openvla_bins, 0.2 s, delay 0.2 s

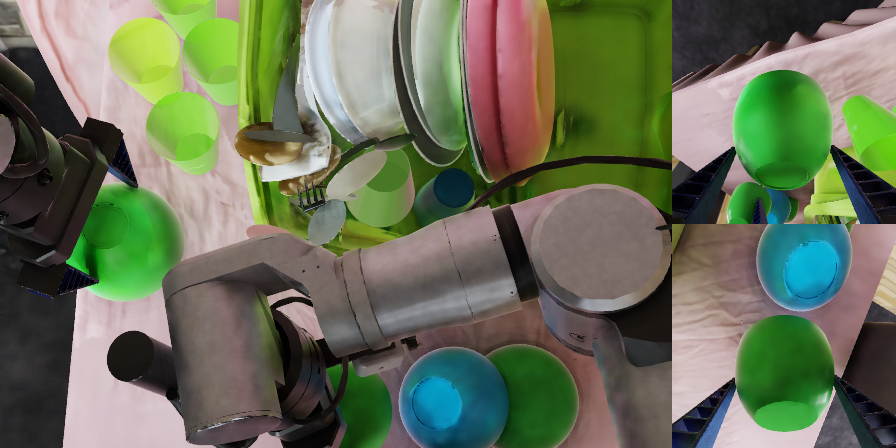R -10 184 866, 31 31 90, 35 84 -41, 98. L -227 6 880, 20 28 94, 33 -92 21, 102. Camera 974, 0 -22 -98

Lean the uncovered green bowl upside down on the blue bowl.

130 128 128 125 130 125 141 128 128 128 128 128 128 153
